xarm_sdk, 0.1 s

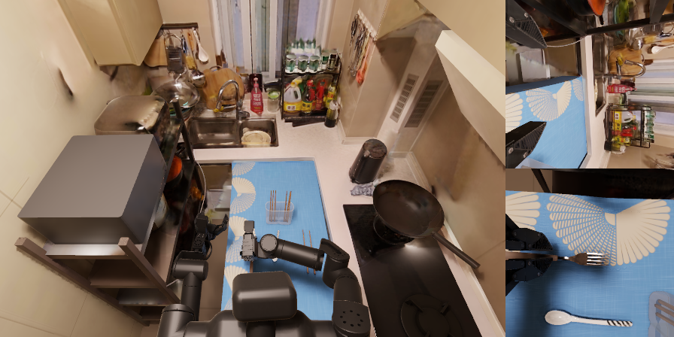R 413 45 46, 19 2 -98, 1 -100 -2, 12. L 584 220 190, 95 -15 -28, -15 -99 1, 108. Camera -106 -5 1306, 66 3 -75, 2 -100 -3
right.set_servo_cartesian([413.3, 45.5, 45.6, -179.1, -11.1, 0.2])
right.set_gripper_position(97)
left.set_servo_cartesian([584.3, 220.3, 190.0, 177.4, -73.5, -6.1])
left.set_gripper_position(850)

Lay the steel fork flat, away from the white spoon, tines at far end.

right.set_servo_cartesian([406.2, 59.3, 43.8, -179.5, -12.0, 1.8])
right.set_gripper_position(0)
